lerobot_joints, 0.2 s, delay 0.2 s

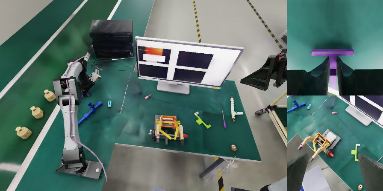R joints 22 98 146 -77 -28 1, 300 -211 475, 54 72 -43, 70 -67 -23, 87. L joints 18 148 131 -73 0 50, 441 590 17, 0 0 -100, -53 -85 0, 11. Camera -141 80 869, 60 11 -79, 18 -98 0
{"right_j1.pos": 22.2, "right_j2.pos": 98.0, "right_j3.pos": 145.8, "right_j4.pos": -76.9, "right_j5.pos": -27.5, "right_j6.pos": 0.6, "right_grip.pos": 100, "left_j1.pos": 17.9, "left_j2.pos": 147.9, "left_j3.pos": 130.9, "left_j4.pos": -73.1, "left_j5.pos": 0.0, "left_j6.pos": 49.9, "left_grip.pos": 13}

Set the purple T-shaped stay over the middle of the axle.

{"right_j1.pos": 22.9, "right_j2.pos": 97.2, "right_j3.pos": 142.1, "right_j4.pos": -73.3, "right_j5.pos": -26.3, "right_j6.pos": 3.2, "right_grip.pos": 94, "left_j1.pos": 17.7, "left_j2.pos": 147.7, "left_j3.pos": 132.8, "left_j4.pos": -75.3, "left_j5.pos": -0.4, "left_j6.pos": 49.7, "left_grip.pos": 0}
